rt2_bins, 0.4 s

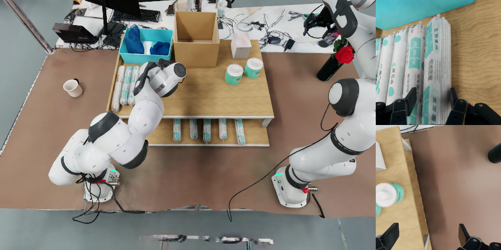R 601 -570 495, 6 4 -100, -19 -98 -5, 88. L 526 245 203, 41 46 -79, 2 -87 -50, 53. Camera -279 26 1223, 45 2 -89, 2 -100 -1

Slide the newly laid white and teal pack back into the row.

0 128 128 128 128 128 128 1 128 128 128 128 128 128 105
